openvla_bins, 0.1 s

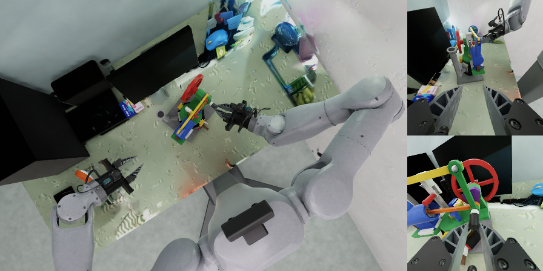R 54 -109 1005, -82 -39 41, 55 -74 39, 16. L -233 94 900, 61 -52 60, 67 74 -3, 34. Camera 1154, 0 -4 -100

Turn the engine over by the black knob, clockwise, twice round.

126 130 127 128 128 128 0 128 128 128 128 128 128 108
